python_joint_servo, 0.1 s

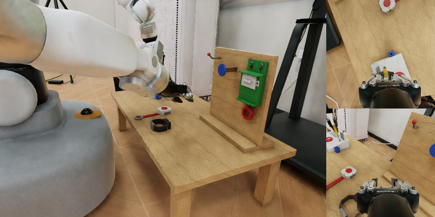R joints -51 31 -19 109 39 -17 7, 505 -151 325, 73 43 -53, 61 -76 22, 38. L joints -46 -60 118 -88 -38 16 32, 562 226 329, 24 -3 -97, -92 32 -24, 13. Camera 162 -740 559, 37 85 -36, 92 -40 0
right.servo_j([-0.891, 0.542, -0.333, 1.907, 0.688, -0.304, 0.128])
right.gripper.move(0.038)
left.servo_j([-0.810, -1.049, 2.059, -1.529, -0.662, 0.274, 0.556])
left.gripper.move(0.013)

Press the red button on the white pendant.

right.servo_j([-0.694, 0.635, -0.411, 1.878, 0.652, -0.583, -0.062])
right.gripper.move(0.020)
left.gripper.move(0.000)
